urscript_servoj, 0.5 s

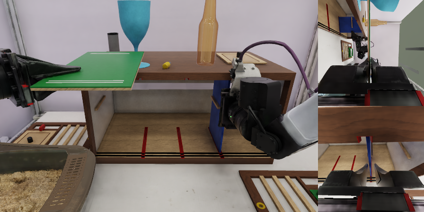R joints 28 92 35 50 27 3, 420 -176 161, 100 1 -9, 1 -100 1, 22. L joints 0 32 31 2 44 -91, 211 163 330, 72 -70 1, -1 1 100, 6. Camera -145 6 425, 92 2 -40, 2 -100 0
servoj([0.4806, 1.5990, 0.6058, 0.8763, 0.4644, 0.0460]) # right
rq_move(190) # right
servoj([-0.0036, 0.5504, 0.5400, 0.0311, 0.7710, -1.5871]) # left
rq_move(238) # left

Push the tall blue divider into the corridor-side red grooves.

servoj([0.5194, 1.5760, 0.4994, 1.0241, 0.4890, 0.0300]) # right
rq_move(255) # right
rq_move(255) # left
